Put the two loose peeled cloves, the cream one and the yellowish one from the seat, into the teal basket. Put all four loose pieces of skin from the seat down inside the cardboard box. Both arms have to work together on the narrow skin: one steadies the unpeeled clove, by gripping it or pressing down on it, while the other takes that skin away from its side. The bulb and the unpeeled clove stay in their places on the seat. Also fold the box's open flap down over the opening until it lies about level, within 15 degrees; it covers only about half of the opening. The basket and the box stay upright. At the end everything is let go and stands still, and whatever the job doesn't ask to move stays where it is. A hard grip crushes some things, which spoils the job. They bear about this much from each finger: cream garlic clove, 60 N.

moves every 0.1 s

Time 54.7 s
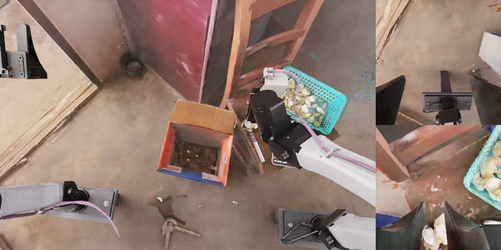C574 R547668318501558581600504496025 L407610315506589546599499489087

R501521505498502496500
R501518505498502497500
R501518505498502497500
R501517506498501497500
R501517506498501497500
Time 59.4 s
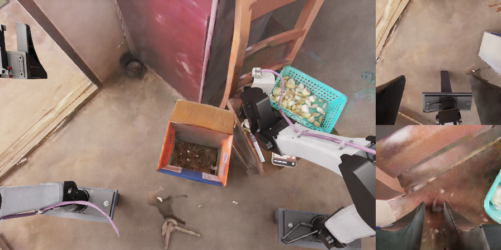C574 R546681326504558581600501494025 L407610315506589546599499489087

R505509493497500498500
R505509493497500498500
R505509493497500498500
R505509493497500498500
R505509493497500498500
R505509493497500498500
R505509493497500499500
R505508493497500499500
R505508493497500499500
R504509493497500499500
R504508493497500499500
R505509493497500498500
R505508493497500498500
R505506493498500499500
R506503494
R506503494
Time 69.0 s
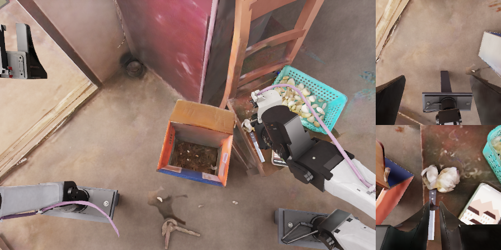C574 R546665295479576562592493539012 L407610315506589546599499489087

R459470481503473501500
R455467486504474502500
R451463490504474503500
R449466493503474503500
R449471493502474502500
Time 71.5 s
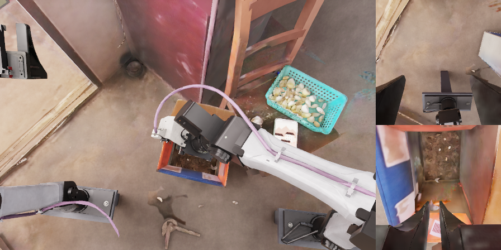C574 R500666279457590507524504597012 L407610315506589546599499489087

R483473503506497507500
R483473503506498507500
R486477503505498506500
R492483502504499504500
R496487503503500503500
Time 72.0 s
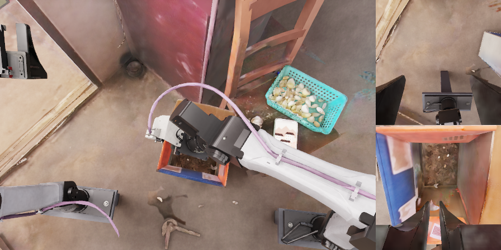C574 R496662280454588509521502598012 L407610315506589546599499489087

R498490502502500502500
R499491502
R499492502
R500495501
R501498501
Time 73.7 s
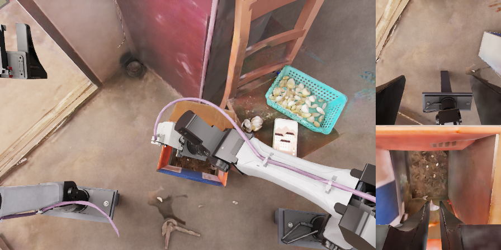C574 R495675284450584519522491597012 L407610315506589546599499489087

R521563495499500490500
R523568495499501490500
R525561492497501489500
R526560492497501489500
R523560495499501491500
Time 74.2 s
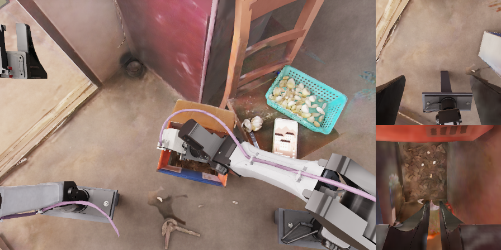C574 R497688284452585522522488597012 L407610315506589546599499489087

R526567495499501490500
R532571491496501486500
R533570489494502484500
R533561489494502484500
R533553490495503484500
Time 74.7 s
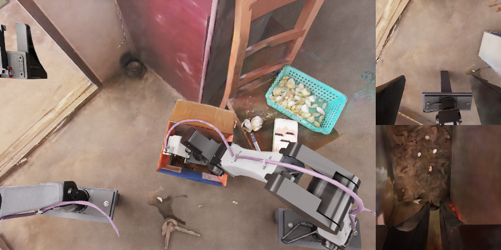C574 R503708284462590521521486597012 L407610315506589546599499489087

R530543492496502485500
R529539493496502486500
R525535495496502487500
R523532495496502488500
R521530495496502488500
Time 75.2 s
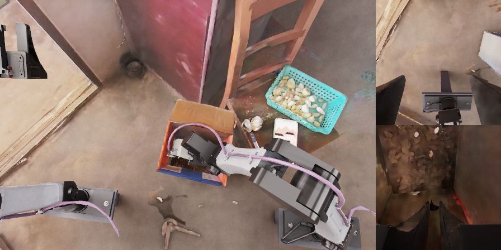C574 R508717283474594519521486597012 L407610315506589546599499489087

R520530495496502488500
R519531495496503487500
R519532495496503485500
R517535495496503485500
R519542493496504485500
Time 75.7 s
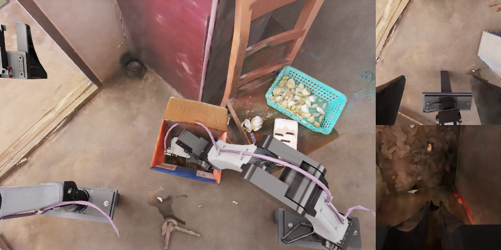C574 R508719285482597518520486597012 L407610315506589546599499489087

R524546489496504485500
R529549485495504485500
R500500500500500500500
R500500500500500500500
R503497498
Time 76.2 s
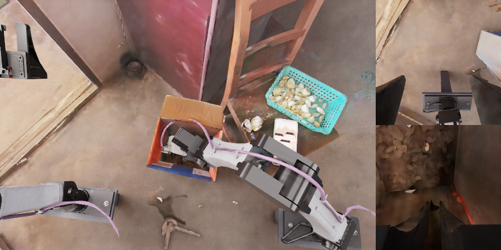C574 R506719286484597519520485597012 L407610315506589546599499489087

R503497498
R504498497
R505499496499500501500
R507500495
R509501493499501502500
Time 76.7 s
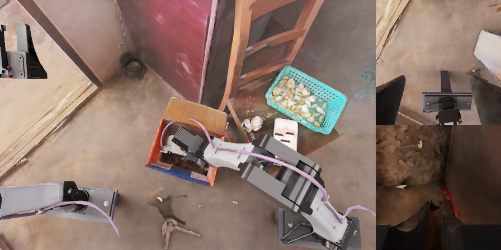C574 R505718287482596520520484597012 L407610315506589546599499489087

R511503492
R513504491497501501500
R514506491497501500500
R514506490496501501500
R512505491497501500500
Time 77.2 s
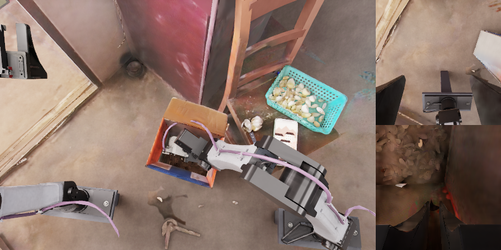C574 R506718286480596521520484597012 L407610315506589546599499489087

R511505491497500500500
R511505492497501499500
R512506491496501499500
R512506492496501499500
R512506491496501498500
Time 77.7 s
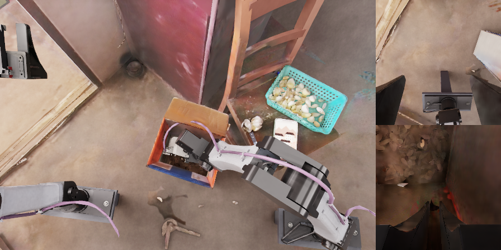C574 R507718285478596520520485597012 L407610315506589546599499489087

R510506494497501499500
R507505497
R505503498
hold
hold
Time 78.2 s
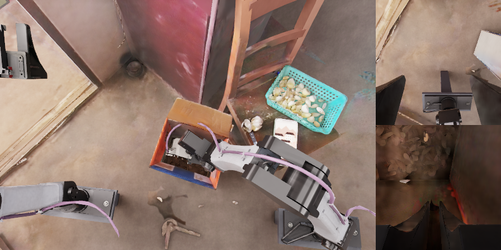C574 R509719283479596518520486597012 L407610315506589546599499489087

hold
R503503500499501497500
R506505500499501494500
R504510501499501492500
R498514504500501492500
R495519505500501492500
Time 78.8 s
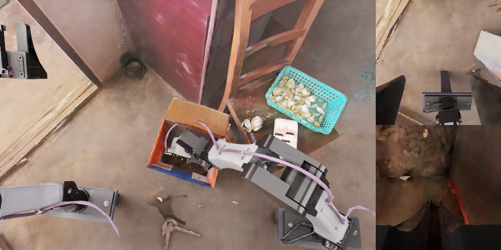C574 R509719284484597516521488597012 L407610315506589546599499489087

R499523501499501491500
R501523499499501492500
R500517500501501494500
R497515501501500495500
R497516500501500494500
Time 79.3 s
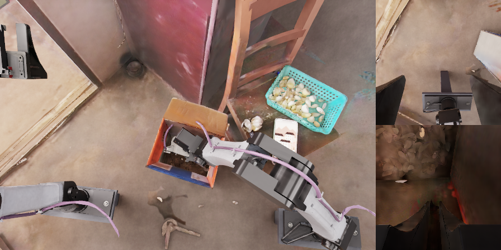C574 R509723285489598515523488597012 L407610315506589546599499489087

R496518499500499494500
R498517498500499494500
R498514497501499495500
R499512497501499496500
R499511497501499497500
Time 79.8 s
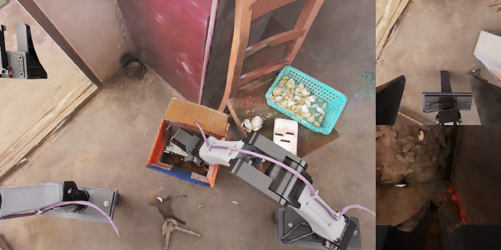C574 R509725285492599514523488597012 L407610315506589546599499489087

R499511497501498497500
R499511497501498497500
R500509498500499497500
R500505500
R500501501
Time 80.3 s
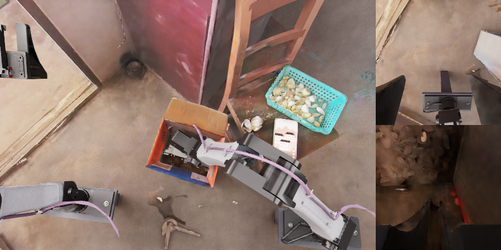C574 R509727284494599514521487597012 L407610315506589546599499489087

hold
hold
hold
R499505493498502500500
R497509487496505500500
R496512483494506499500
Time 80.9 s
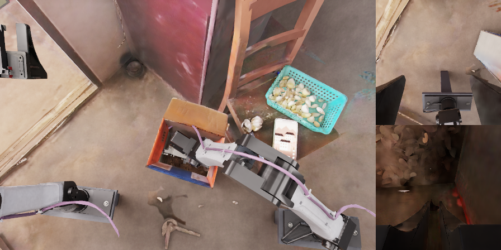C574 R508729283496599514523488596012 L407610315506589546599499489087

R496512482494507500500
R496510485494507501500
R496505489495505501500
R497506493496503501500
R498507495497501500500
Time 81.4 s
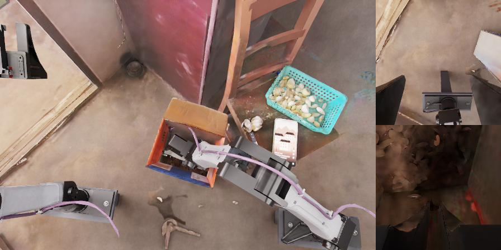C574 R508732280497599510529491595012 L407610315506589546599499489087

R501509494497501499500
R502510494497501498500
R501509495497501498500
R500507496
R499504497499500500514
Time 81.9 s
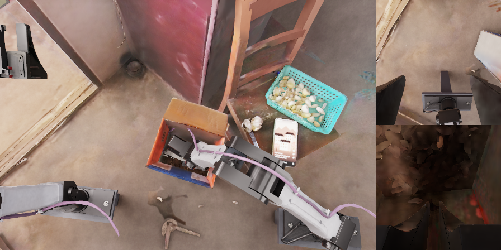C574 R508735279501600508530492595012 L407610315506589546599499489087

R499501497499500500512
R499501497499500500507
R499501497
R500501497
R500501497
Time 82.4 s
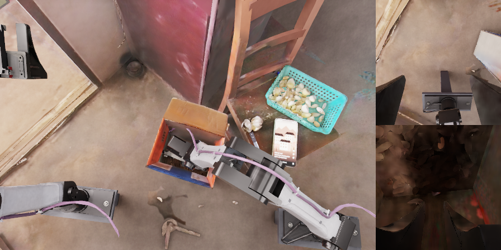C574 R508736278501600508530492595024 L407610315506589546599499489087

R500501498
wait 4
R505498498499500498500
R509496497498500495500
R511495497498500494500
R509495500499500494500
R507497503500500496500
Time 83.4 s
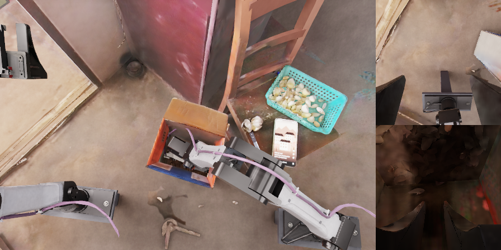C574 R512734276508600504529494595024 L407610315506589546599499489087

R507498504501499498500
R510500505501498499500
R513499506501497499500
R517499505500496498500
R518497505500495498500
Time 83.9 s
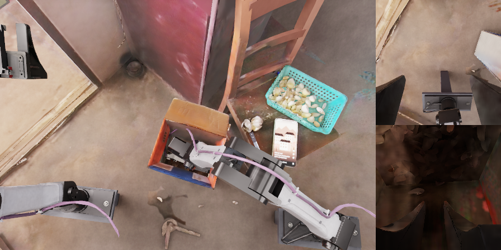C574 R513735276508600503527495596024 L407610315506589546599499489087

R519496507501496498500
R518494508501496499500
R516492509502496499500
R514489510502496500500
R510487511502496500500
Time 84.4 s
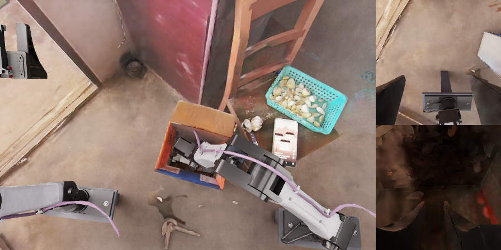C574 R518737275511599502523496597024 L407610315506589546599499489087

R508486512503497501500
R504486513503498501500
R503486512503498501500
R499485512504499504500
R495485513505499506500
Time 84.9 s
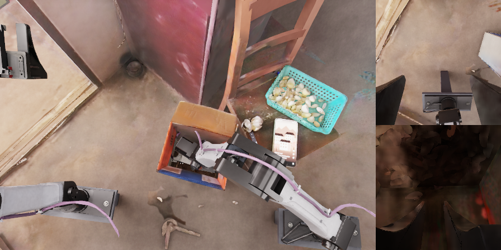C574 R519737276510599502521496598024 L407610315506589546599499489087

R494484512504499507500
R491483513504499508500
R489482513505499509500
R490481512504499509500
R493482510503500507500
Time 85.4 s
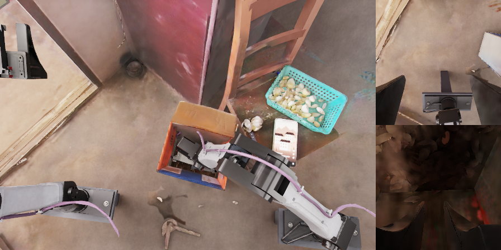C574 R517737277504600505520494598024 L407610315506589546599499489087

R495483510502500505500
R496484510502500504500
R496484510502500504500
R496484510503500504500
R496484510503500504500
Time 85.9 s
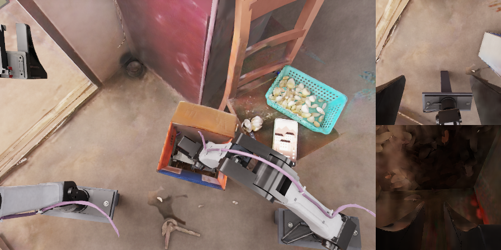C574 R517735277502600505520494598024 L407610315506589546599499489087

R496487509503500503500
R497492506
R500498502
R502500500
R502501500
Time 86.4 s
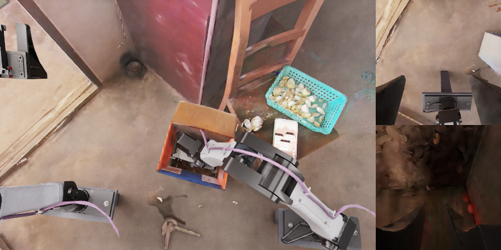C574 R516733279499600507520493598024 L407610315506589546599499489087

hold
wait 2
R504500505506503498506
R508500509513505495506
R510500515517505492500
R510499521520505491500
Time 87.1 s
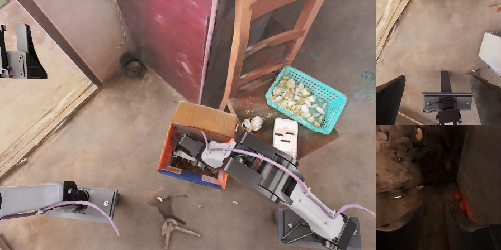C574 R518733283503598518523482596029 L407610315506589546599499489087

R507500521520503492500
R508502520520503491500
R509504514513501492500
R509506509507500493500
R507508506504498495500
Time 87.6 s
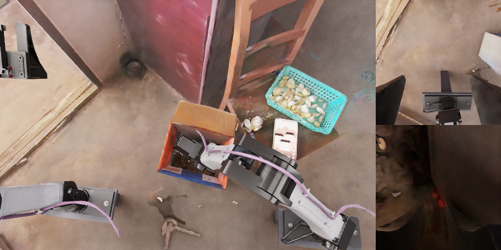C574 R518730290507593535524464590029 L407610315506589546599499489087

R506508507503497496500
R505509507502496496500
R507509507501496495500
R507509508501496495500
R507508510501497496500
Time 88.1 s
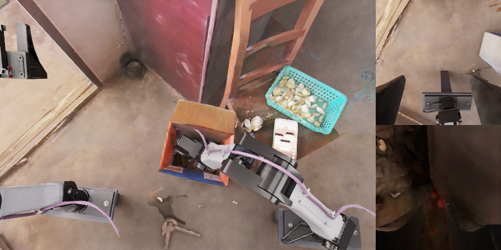C574 R518730292506593537519463591029 L407610315506589546599499489087

R506509508501498496500
R505509505501499497500
R502509494495499499500
R500509486491500501500
R499508481488500502500
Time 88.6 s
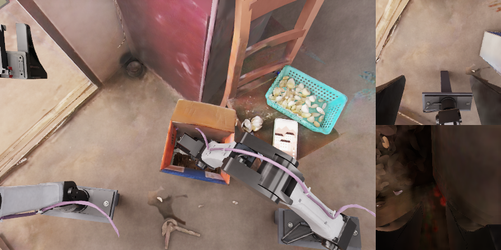C574 R519730292506594533517466593029 L407610315506589546599499489087

R497507482489500503500
R496504484490500504500
R496503485490500504500
R497501485491501504500
R497499486491501504500
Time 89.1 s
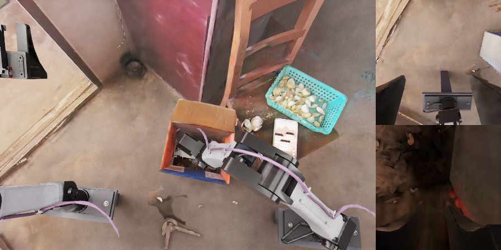C574 R518732287503597524517476596029 L407610315506589546599499489087

R496498487492501504500
R495498487492501504500
R497499488492501503500
R498499490494501502500
R499499493496501502500
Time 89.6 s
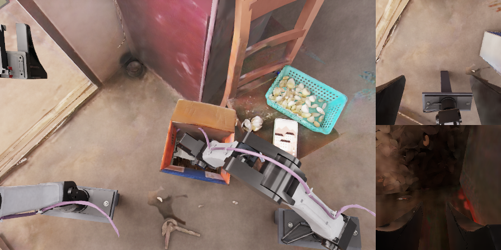C574 R517732284499599516517484597029 L407610315506589546599499489087

R499499495497501501500
R500499496
R500499497
R499498498
R499499499
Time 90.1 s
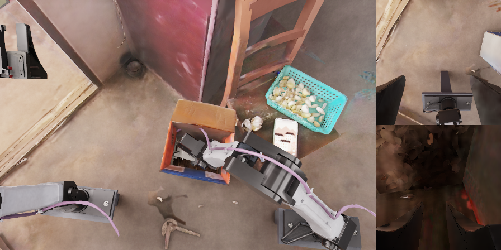C574 R517732283499599515517486598029 L407610315506589546599499489087

R498499500
R498499501
R498499501
R498499501
R498499501
R498499501
R498499501
R499493501501500502500
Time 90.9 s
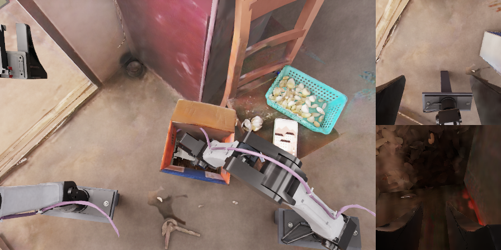C574 R517732283498599514518487597029 L407610315506589546599499489087

R499487500502499504500
R501482500501499506500
R503482499501498506500
R506484499500498506500
R508484497500497507500
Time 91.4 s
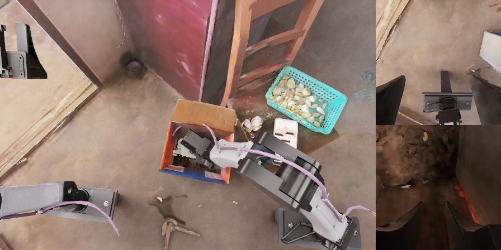C574 R516723284490598517520486597029 L407610315506589546599499489087

R505485498500497507500
R499483499501496507500
R492484500501496506500
R491488497500496504500
R490493497499497504500
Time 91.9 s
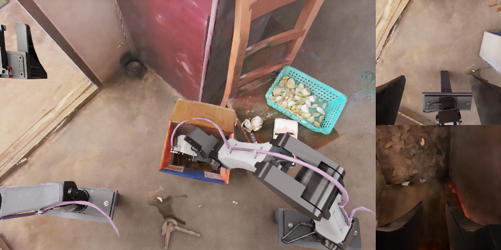C574 R513715285479596519520485597029 L407610315506589546599499489087

R487494497500497504500
R484494498500497506500
R480492501501497507500
R477491502502497508500
R477490502502497509500
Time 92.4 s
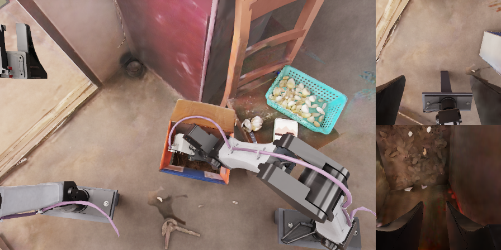C574 R509712286473594519520486597029 L407610315506589546599499489087

R476489501502497510500
R476488500502497510500
R483478494501497509500
R490469489500497508500
R490456485498497507500
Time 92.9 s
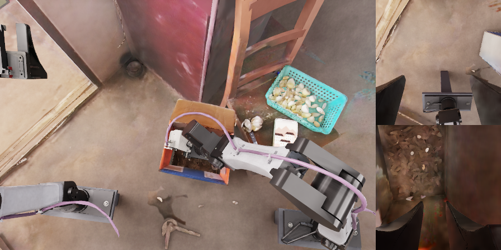C574 R503702288462590521521486597029 L407610315506589546599499489087

R489451482496497506500
R486448482495497505500
R479442485495497506500
R475435490496498508500
R475431491496498509500
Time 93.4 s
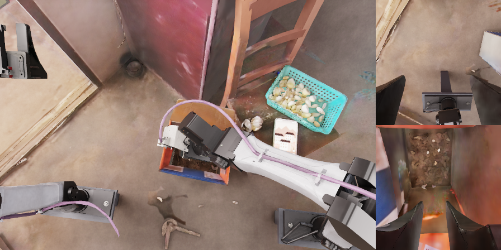C574 R501678282458590514520494598029 L407610315506589546599499489087

R482431492495499508500
R487432492495498507500
R489456494497498505500
R489478498499498505500
R493498498
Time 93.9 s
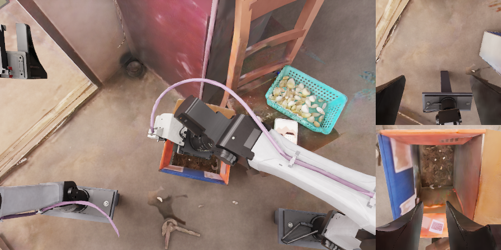C574 R498657281451587511519499598029 L407610315506589546599499489087

R497505497
R496505497
R497505498
R497505499
R498505499
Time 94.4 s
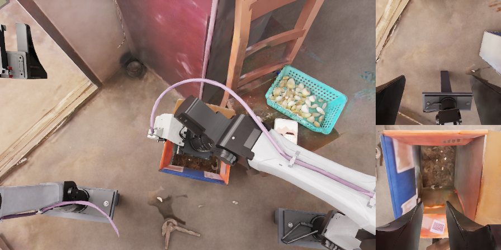C574 R497657280451587510519500598029 L407610315506589546599499489087

R498505500
R498505500
R498505500
R499504500
R499503500
hold
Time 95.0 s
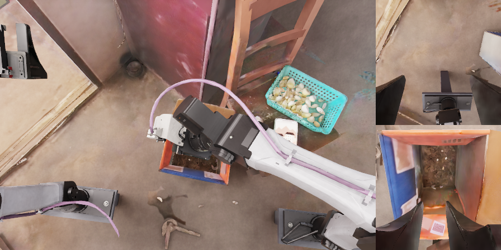C574 R497658280452587509519500598029 L407610315506589546599499489087

hold
hold
hold
R511494503500501500500 L514503497501500499460
R523489506 L528507493502501499460
R532484507499501501500 L539509489503500498460
